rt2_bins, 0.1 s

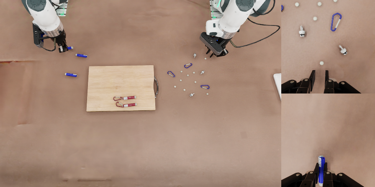R 297 -371 35, -3 -3 -100, -98 -22 3, 13. L 317 381 35, 6 -8 -99, -77 -64 1, 23. Camera 872 23 1030, -32 0 -95, -1 100 0

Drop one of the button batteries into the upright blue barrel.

0 128 130 130 128 127 142 255 128 128 128 128 128 128 189
